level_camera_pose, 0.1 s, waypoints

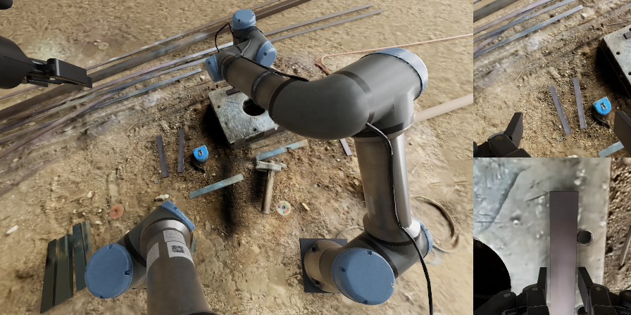R 24 735 654, 1 100 0, -37 1 93, 32. L -351 323 299, 1 87 49, 100 1 -3, 87. Camera 820, -1 93 37, 100 1 0
R506684413501600500463501593032 L412581325501587549600501497087

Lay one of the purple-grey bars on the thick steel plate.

R506680413501600500463501593048
